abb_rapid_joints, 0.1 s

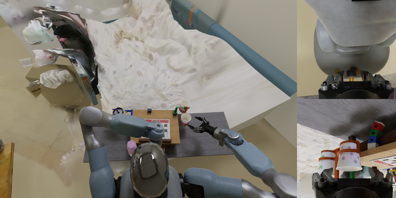R joints -25 -27 -32 120 -94 -11 30, 409 -310 242, 67 60 -43, -65 76 3, 84. L joints -56 -77 77 -118 -36 -3 70, 161 -34 164, -35 3 -94, 8 100 1, 40. Camera -92 0 1296, 56 -2 -83, -5 -100 -2
T_ROB_R: MoveAbsJ [-25.3,-27.0,-31.8,120.5,-94.4,-11.3,30.4], vmax, fine, tool0;
T_ROB_R: g_MoveTo 84.0;
T_ROB_L: MoveAbsJ [-55.9,-76.8,77.1,-117.5,-35.9,-2.6,70.1], vmax, fine, tool0;
T_ROB_L: g_MoveTo 39.5;

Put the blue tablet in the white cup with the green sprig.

T_ROB_R: g_MoveTo 84.4;
T_ROB_L: MoveAbsJ [-57.8,-75.7,75.1,-116.3,-38.0,-3.7,72.5], vmax, fine, tool0;
T_ROB_L: g_MoveTo 40.3;
